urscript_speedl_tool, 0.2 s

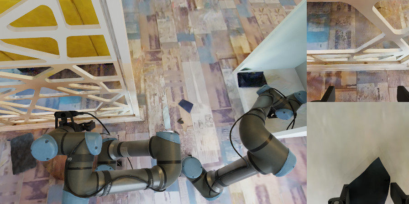R 863 1099 338, 0 100 0, 8 0 -100, 59. L -320 785 174, -1 88 48, 100 -2 7, 87. Camera 1210, 3 94 35, 100 -4 0

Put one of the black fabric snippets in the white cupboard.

speedl(in_tool([0.000, 0.000, 0.026, 0.00, 0.00, 0.00]), a=5) # right
rq_move(201) # right
speedl(in_tool([0.000, 0.000, 0.000, 0.00, 0.00, 0.00]), a=5) # left
rq_move(1) # left
